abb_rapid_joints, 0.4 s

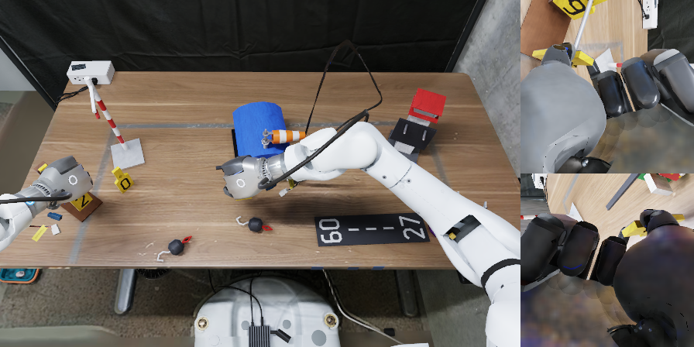R joints -18 -35 -48 -113 -97 60 7, 467 73 132, 76 10 -64, 11 -99 -3, 18, tips -77 -149 222, -76 -176 223, -38 -138 130, -17 -140 127, 0 -150 119. L joints 95 56 -37 -114 94 -39 5, 448 497 141, 44 63 -64, 83 -56 3, 19, tips -53 156 217, -55 186 219, -22 148 125, -2 150 121, 15 159 110. Camera 22 35 869, 53 -1 -85, -2 -100 0
T_ROB_R: MoveAbsJ [-18.3,-35.5,-47.6,-112.7,-96.7,60.0,6.7], vmax, fine, tool0;
T_ROB_R: g_MoveTo 18.4;
T_ROB_R: Set_thumb [-77.4,-149.1,221.5];
T_ROB_R: Set_index [-76.1,-176.4,222.7];
T_ROB_R: Set_middle [-38.4,-137.6,129.7];
T_ROB_R: Set_ring [-16.9,-139.7,127.2];
T_ROB_R: Set_little [-0.3,-149.6,118.9];
T_ROB_L: MoveAbsJ [94.8,55.5,-37.3,-113.7,94.5,-39.0,5.2], vmax, fine, tool0;
T_ROB_L: g_MoveTo 18.9;
T_ROB_L: Set_thumb [-53.5,156.4,217.3];
T_ROB_L: Set_index [-54.6,186.0,219.0];
T_ROB_L: Set_middle [-22.1,148.5,124.9];
T_ROB_L: Set_ring [-1.8,150.5,121.3];
T_ROB_L: Set_little [15.0,158.7,110.4];

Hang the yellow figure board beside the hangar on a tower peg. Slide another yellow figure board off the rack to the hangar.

T_ROB_R: MoveAbsJ [-28.4,-54.3,-34.8,-121.6,-89.4,56.6,3.3], vmax, fine, tool0;
T_ROB_R: g_MoveTo 0.0;
T_ROB_R: Set_little [-0.3,-149.7,118.8];
T_ROB_L: MoveAbsJ [93.5,56.8,-39.0,-111.8,85.5,-44.5,2.7], vmax, fine, tool0;
T_ROB_L: g_MoveTo 0.0;
T_ROB_L: Set_middle [-22.1,148.4,125.0];
